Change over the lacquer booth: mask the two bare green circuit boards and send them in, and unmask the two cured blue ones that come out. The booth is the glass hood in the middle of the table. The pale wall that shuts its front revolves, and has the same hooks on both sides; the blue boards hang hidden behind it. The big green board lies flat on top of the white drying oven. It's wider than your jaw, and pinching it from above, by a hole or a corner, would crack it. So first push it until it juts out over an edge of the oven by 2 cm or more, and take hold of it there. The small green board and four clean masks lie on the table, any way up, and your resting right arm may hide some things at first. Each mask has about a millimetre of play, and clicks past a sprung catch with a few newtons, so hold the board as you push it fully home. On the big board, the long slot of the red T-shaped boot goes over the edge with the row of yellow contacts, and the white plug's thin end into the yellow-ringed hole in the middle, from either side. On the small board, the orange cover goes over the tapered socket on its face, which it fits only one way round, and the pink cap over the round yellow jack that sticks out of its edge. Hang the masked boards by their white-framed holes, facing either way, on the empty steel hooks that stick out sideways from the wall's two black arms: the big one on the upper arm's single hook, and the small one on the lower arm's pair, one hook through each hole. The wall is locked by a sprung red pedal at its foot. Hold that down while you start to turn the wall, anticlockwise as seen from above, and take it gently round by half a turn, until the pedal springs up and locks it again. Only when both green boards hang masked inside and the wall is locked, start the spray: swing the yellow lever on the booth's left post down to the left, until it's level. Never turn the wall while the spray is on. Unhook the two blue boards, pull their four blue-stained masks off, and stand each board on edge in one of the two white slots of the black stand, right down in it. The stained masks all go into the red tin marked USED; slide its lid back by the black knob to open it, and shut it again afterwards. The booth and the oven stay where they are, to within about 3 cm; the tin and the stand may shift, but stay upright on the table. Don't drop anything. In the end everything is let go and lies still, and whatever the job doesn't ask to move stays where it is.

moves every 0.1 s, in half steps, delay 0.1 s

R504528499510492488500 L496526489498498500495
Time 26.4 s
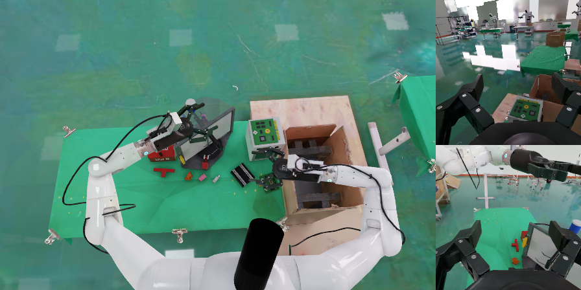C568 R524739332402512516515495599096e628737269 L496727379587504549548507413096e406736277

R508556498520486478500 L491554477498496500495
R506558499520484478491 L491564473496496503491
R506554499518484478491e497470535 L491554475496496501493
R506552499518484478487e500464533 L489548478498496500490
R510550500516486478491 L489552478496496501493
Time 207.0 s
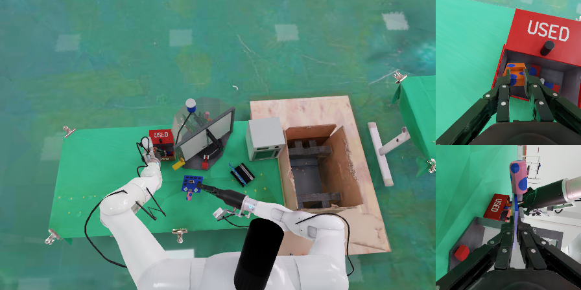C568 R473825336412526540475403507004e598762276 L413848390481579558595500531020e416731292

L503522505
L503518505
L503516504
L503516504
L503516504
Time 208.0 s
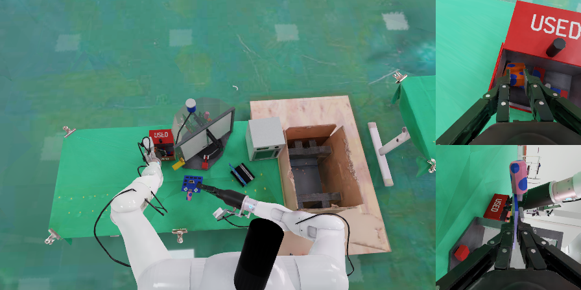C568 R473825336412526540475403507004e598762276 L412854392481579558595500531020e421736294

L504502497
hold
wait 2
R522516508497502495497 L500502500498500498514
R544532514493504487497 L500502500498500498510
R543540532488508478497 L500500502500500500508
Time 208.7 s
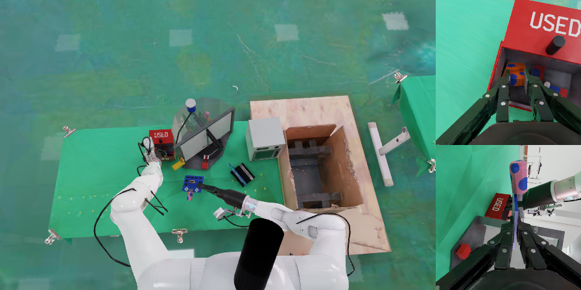C568 R477828338414530541471405510004e599761277 L412855392481580557595500531028e421735294

R527536546485510474497 L503498504
R509522553485510476497 L506480491
R499522547488508478497 L507462482
R489514539489506484497 L499446486
R486508533489506488497 L497448484
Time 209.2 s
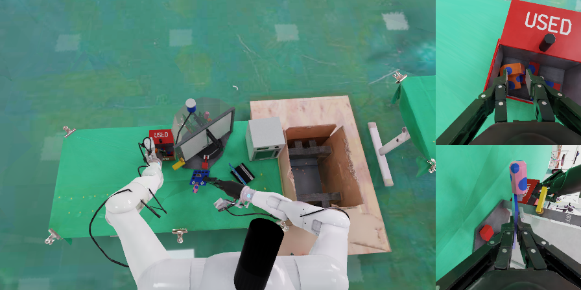C568 R480835349425552542454414524004e600757281 L415849389482580557595500531028e416731292

R489504529490504490497 L499450484
R488502523490502490497 L498450482
R492502520492502491497 L508458468498506488500
R491500516493502493497 L520468455495514476500
R495498515493502493497 L516474448493514475507
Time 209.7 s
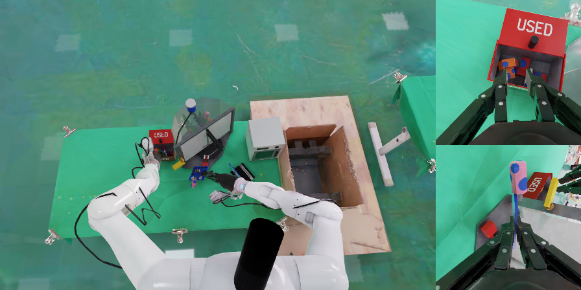C568 R479836354431561539448421532004e594755288 L419838382492582557597493525028e406721287

R495498515495500495497 L521476449493514475507
R494500511495500497497 L527474450495512474507
R496500511493500497497 L525474450497510474500
R494498509493498497497 L528476454498510478505
R496498513493498497497 L526472458500506478500
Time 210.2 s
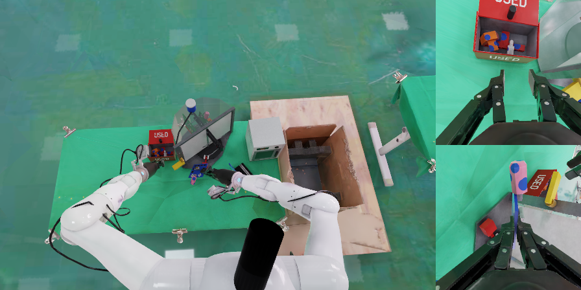C568 R478836358433566536445425536004e591750294 L426833368516584552596475510038e396710276

R495498507 L533476459499506476505
R496498503 L544482453497506476500e474534432
R497502496 L550486453497506476505e481530443
L545492459498508478500
L548498466498508480500
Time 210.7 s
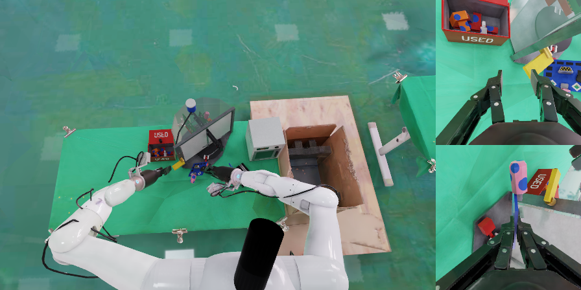C568 R478836359434566534445425537004e590747298 L438829357535580549591459501044e392714265

L552500465496508480500
L555502469497510482500
L552502475499508484500
L545504481499506486500
L537504482498506488500
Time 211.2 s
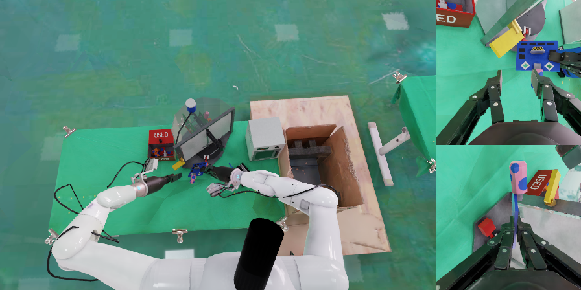C568 R477836359433566534445425537004e590747298 L452830349551574543584446494045e392720261

L528502488500504490500
L527502491500504492500
L519504492499502494500
L518502497501502494500
L512502498501502496500
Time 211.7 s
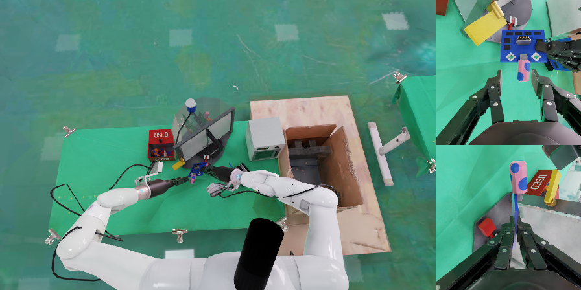C568 R477836359434566534445425537004e590747298 L458831345558571541580440491045e393724262

L511502496499502496500
L512500500
L510502498499502496500
L510504498
L510502498502502498500
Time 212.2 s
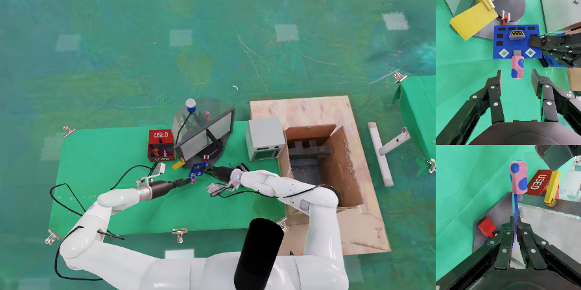C568 R477836359434566534445425537004e590747298 L461832344561570539578438490045e394726262

L508500500
hold
L497500507
L495498507
L497498505
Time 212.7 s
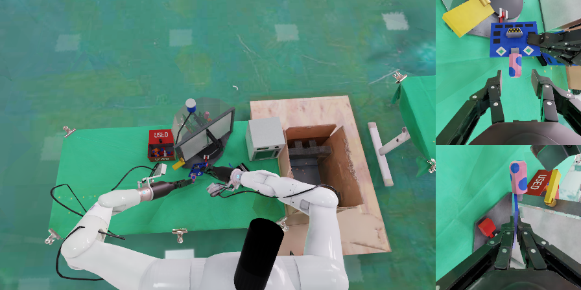C568 R477836359434566534445425537004e590747298 L463832343561569538577438489045e394726262

L499498504
L497500505
L498500502
hold
hold
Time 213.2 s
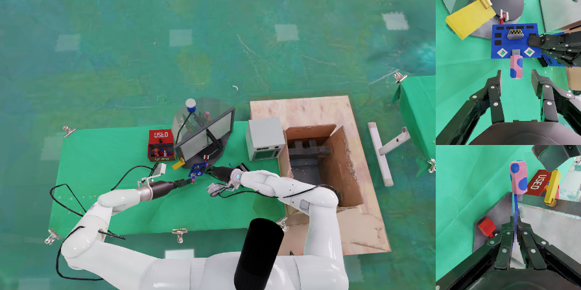C568 R477836359434566534445425537004e590747298 L462832344561569539577438489045e394727263

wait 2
L507508505
L516516507
L516518507
L513520502
L508518500
L508516500498500500500
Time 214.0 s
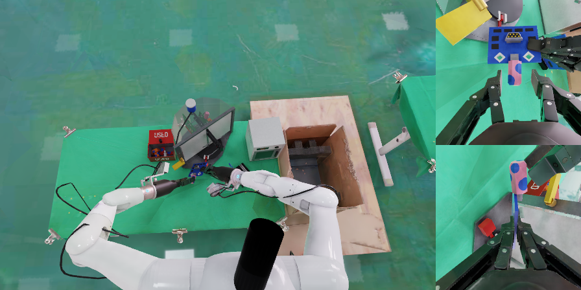C568 R477836359434566534445425537004e590747298 L466834346562568539577437488045e396729265

L506516501
L507514503
L507514503
L506514501
L504510497498500500460
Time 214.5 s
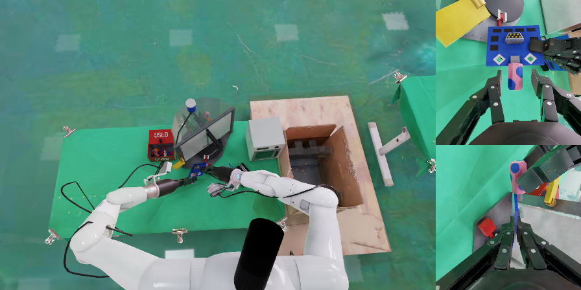C568 R477836359434566534445425537004e590747298 L468837348562568539577437489045e398731266

L499508496498500500460
L497506496498500500467
L502502498500500500479
L500502498500500500479
L500502498500500500479
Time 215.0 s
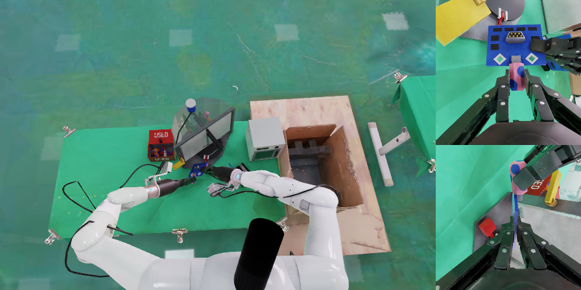C568 R478836359434567534445426537004e590747298 L468838347561569539577437489022e398732266

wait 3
L499500494
L496498489
L495496485
L495496483
L495496485
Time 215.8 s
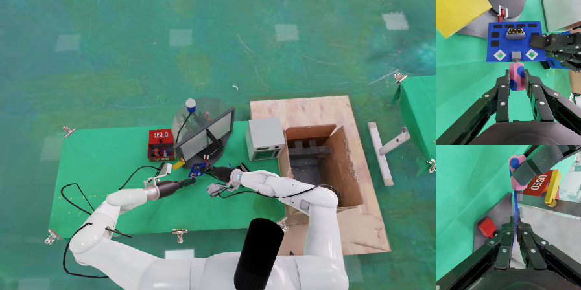C568 R477836359434566534445426537004e590747298 L467837345561569539577437489022e397731264

L495496487
L494496489
L492496489
L494496491
L494496491
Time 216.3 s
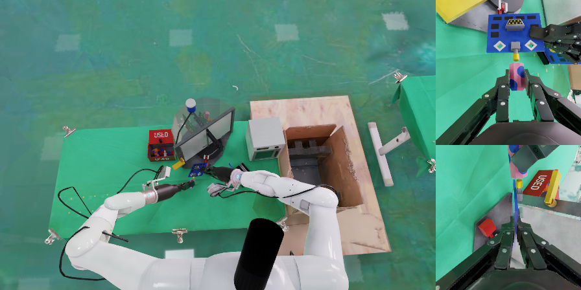C568 R477836359434566534445426537004e590747298 L466837341562569538577437489022e395730262

L495496495
L496498499
hold
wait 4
R524484506505492493497 L473502509500498508490
R549470511509484484497 L445504519499498516490
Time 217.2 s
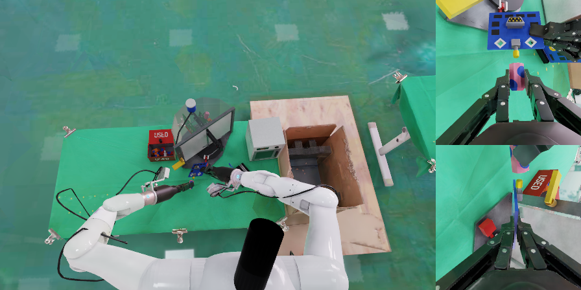C568 R478835358434567533442426535004e591744299 L464837341560570539578438490022e394728261

R565464518510482480497 L429506524500498520490
R566466513508480480497 L431506524500498520490
R564466512506480480497 L435508523498498523490
R564464514506482480497 L434506527500498522490
R562464512506482480497 L437506533502498522490
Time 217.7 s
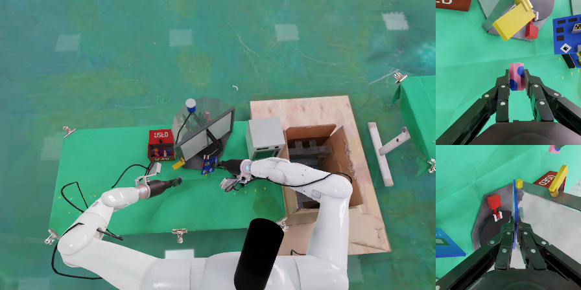C568 R494825362441576528425436516004e597728305 L447838347545580539588454493022e393721265

R563466510506480480497 L438506535500496522490
R564466512506480480497 L448502545502498522490
R562462514506482480497 L455500552504498522490e512492530
R558460513508480480497 L460502557504498522490e515496536
R560462513508478480497 L465502562504498522490
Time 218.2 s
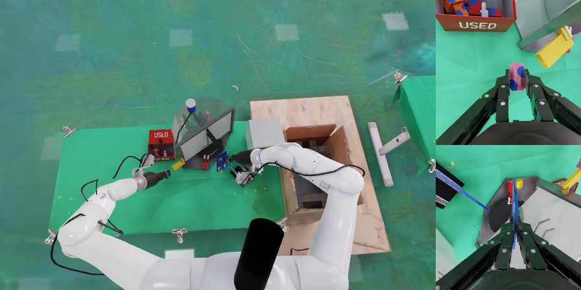C568 R510817365451584523413450496004e599716308 L433839358527587542596471498022e396717273

R562468512508478478497 L472502567506498519490
R564470512508478476497 L477502568506498519490
R556492507508474476497 L486504564505496517490
R553514502508472476497e487498507 L494502562505498517490
R545544489508474476497e485514505 L496504552503500516490
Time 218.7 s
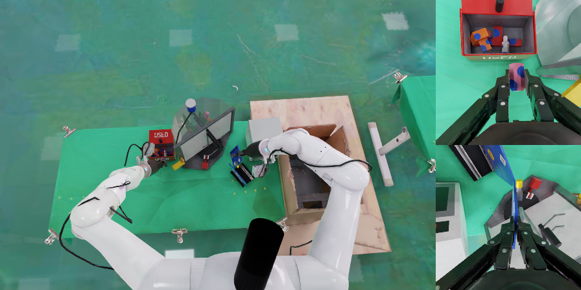C568 R526812368465591520409471472004e598708310 L428841374512588546599486502022e403716285

R534558487508474478497 L497502547503500514490
R525566481506474478497 L497504537502498510490
R519562484504478481497 L498504531502500510490
R513554483503480485497 L499502525502500508490
R511546486502484487497 L500502520502500508490
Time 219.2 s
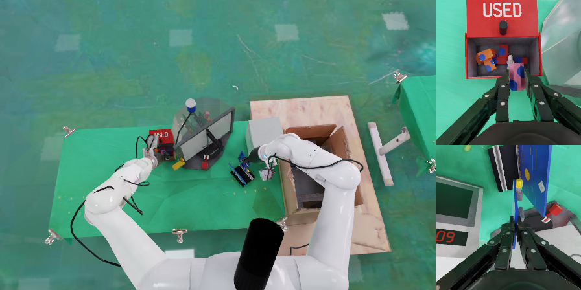C568 R532826365476595520413488453004e594712311 L427841383504588548600494503022e410717293

R510538490502488489497 L498500519501498506490
R506534491502488491497 L497500517e512512508
R506528491503490493497 L497500517501498504490e511512506
R504524491501492494497 L498504513501498504490
R504520491501494496497 L503502514501500506490
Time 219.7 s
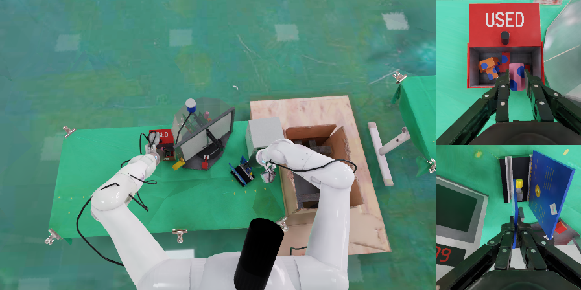C568 R535834364481596520417496445004e592715311 L427842387500587549600498505022e413718295

R505518493501494496497 L499502516
R504518491499494496497 L500502510
R505516493501494496497
R503516493501494496497
R505516493499494496497e494518499
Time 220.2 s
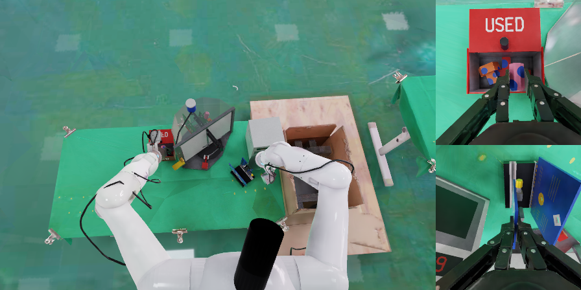C568 R535837363484596521419499441004e591717311 L427842389498587549600499505022e415719297

R503512495e496516499
R499506494
R497502496
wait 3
R503510493 L501518504
R504520491 L502536508
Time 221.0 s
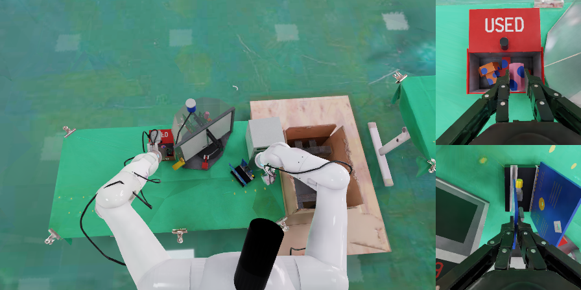C568 R536839363484597520420500440004e590719311 L427843390498587549600500505022e416721297

R505522493 L504540507
R505520497 L504532511
R504518499 L504526511
R502518498 L506522509
R502512500498498502497 L504518507
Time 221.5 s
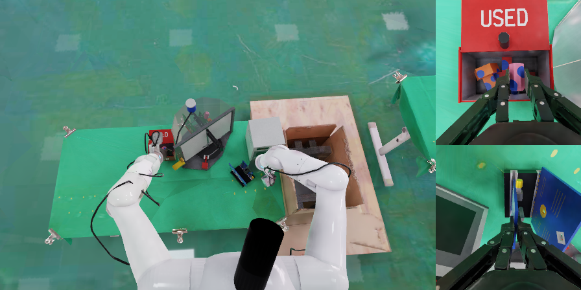C568 R536843362484597520420499440004e590722310 L427851391498587549600500505022e421727298

R504508501495498505497 L501514506
R505506503493502507497 L503512505
R505506503493502507497 L503512505
R506506501493502507497 L503510505
R507506503494502509497 L503510505
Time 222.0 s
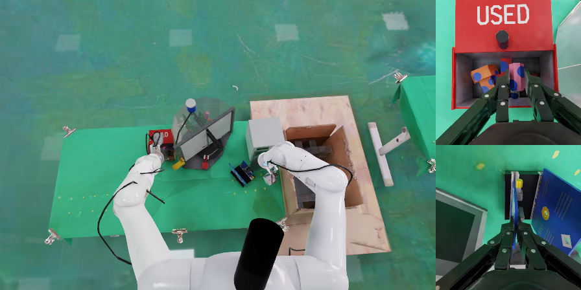C568 R537845363479596516421493439004e590724310 L427855393498587549600500505022e425732299

R506504501495502505497 L503512504
R504502497 L503514504
L502508502
L503506495
L502506491
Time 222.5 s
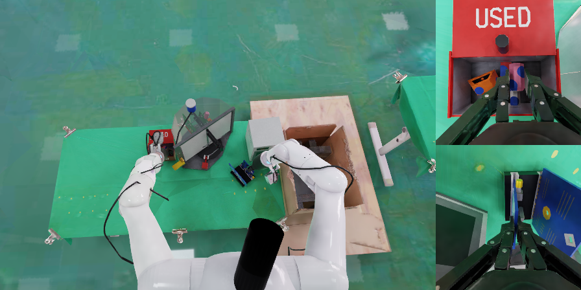C568 R538846363477596514421489440004e590725309 L427857394498587550600500505022e428734299

L502506491
L503506493
L503506493
L503504493
L503504493
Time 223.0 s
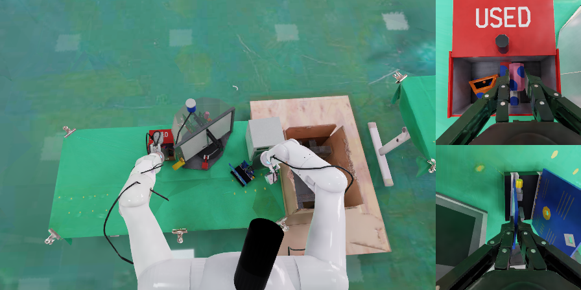C568 R538846363477596514421489440004e590725309 L427857394498587550600499506022e428734299

L503504493
L503504493
L503504493
L503504495
L503504495
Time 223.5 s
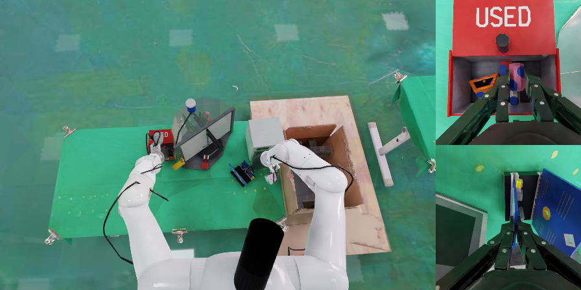C568 R538846363477596514421489440004e590725309 L427857394498587550600500505022e427734299

L503504495
L503504493
L503504493
L503504495
L501504496
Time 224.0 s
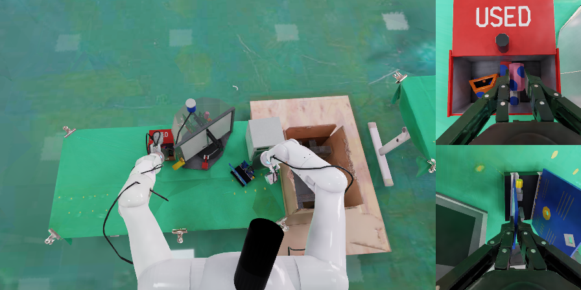C568 R538846363477596514421489440004e590725309 L427857394498587550600500505022e427734299

L501504496
L503504495
L503504495
L501504496
L501504496
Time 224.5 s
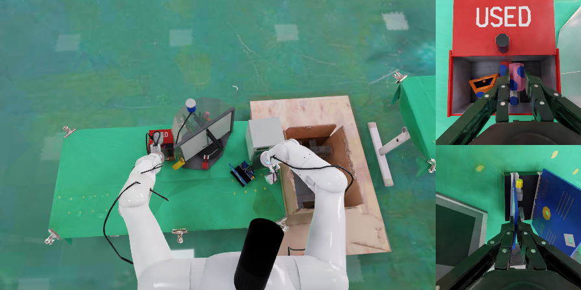C568 R538846363477596514421489440004e590725309 L427857394498587550600500505022e428734299

L501504496
L501504496
R500500500500500500515 L503504495500500500514
R500500500500500500515 L503504495500500500510
R500500502500500500512 L501504496500502502508
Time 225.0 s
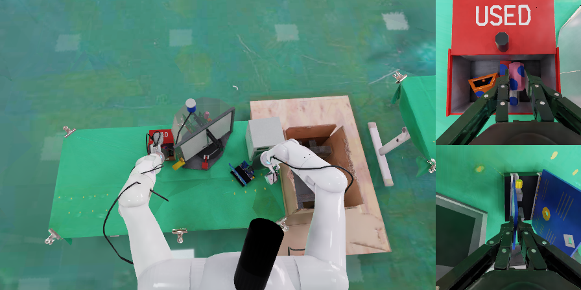C568 R538846363477596514421489440014e590725309 L428858392498587549600499505030e428734299

L494492509
L496492509
L498492509
L499496504
hold
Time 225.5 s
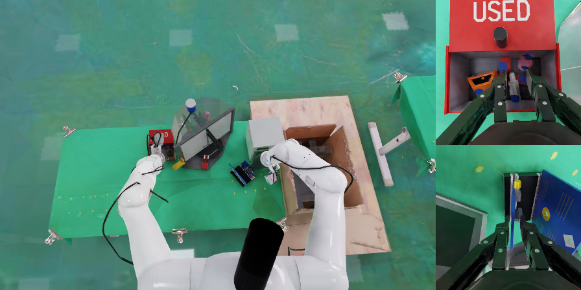C568 R538846363477596514421489440017e590725309 L427858393498587550600500505031e427733299

hold
R505478497 L499482496
R509456494 L500464490
R520444498 L496456491
R524446497 L496458489
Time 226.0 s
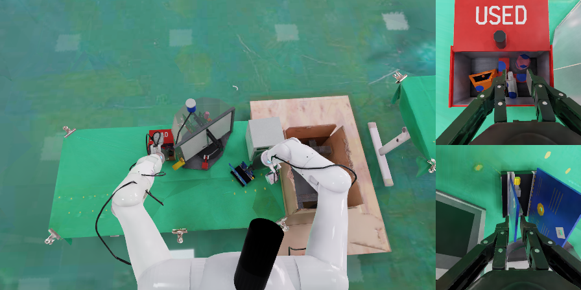C568 R538839362476596513421489440017e593722309 L427852392498587550600499506031e422728298

R518468498 L497458486
R510490500 L497458486
R505500497 L484466503504500501500
R504500497 L473474518510500500500
R504500499 L474480522510500498500
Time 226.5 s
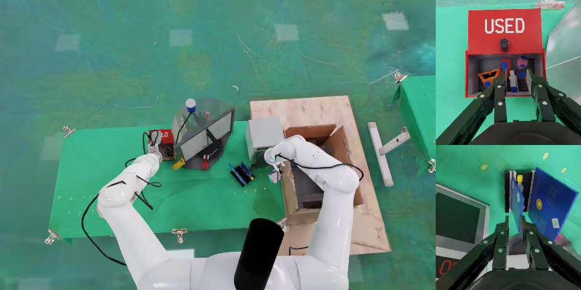C568 R540835361476596514421489440017e596718309 L425842392497585553600499506031e416721297

R504500499 L483484520508500498500
L491488518506498499500
L493490516506500501500
L495492515
L496494513
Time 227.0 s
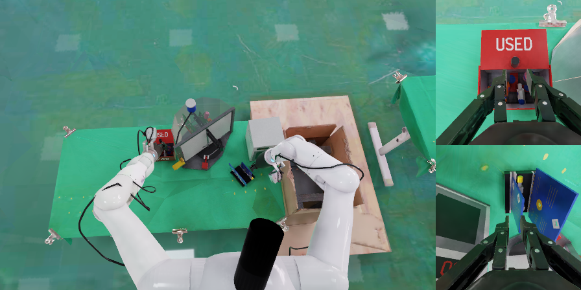C568 R540835361477596514421489440017e596718309 L422839396498582558600499505031e414721295

L498496513502500500500
L503496514504500499500e502510498
L502500512
L500502510502500502500
L502500512
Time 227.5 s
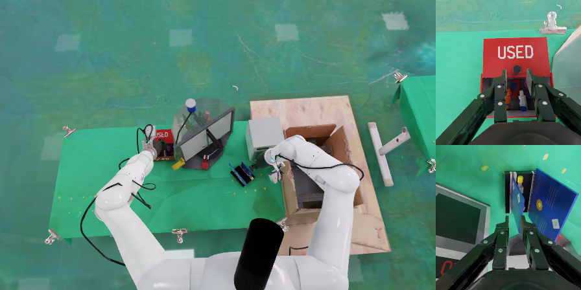C568 R541835361477596514421489440017e596718309 L421838400497580560600499506031e415722295

L504502511502500502500
L504502507
L504504501
hold
hold
